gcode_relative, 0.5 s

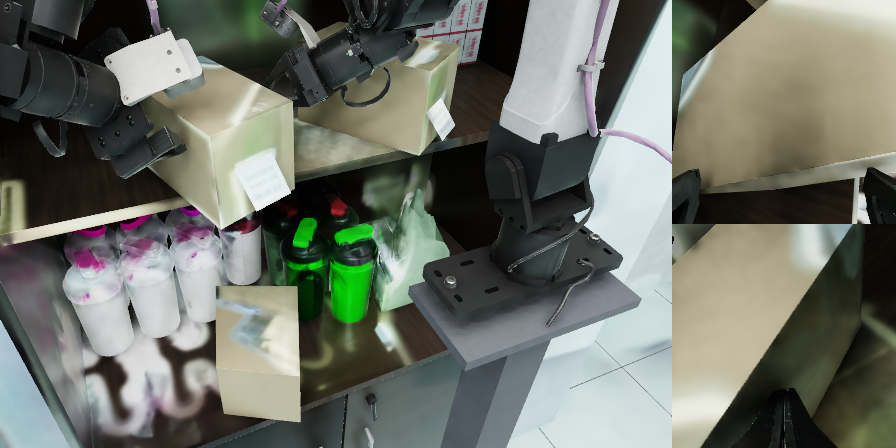R 328 -147 535, 35 79 -51, 79 -54 -29, 0. L 291 -15 554, 56 -61 -56, -78 -17 -60, 85. Camera -287 29 830, 72 -33 -61, -40 -92 3

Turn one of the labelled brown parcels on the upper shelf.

T1 G91 G1 X3.8 Y1.1 Z-6.7 A3.9 B14.2 C-10.6 S0.0
T2 G91 G1 X5.1 Y-4.8 Z-0.1 A-0.3 B-1.3 C-0.5 S84.5
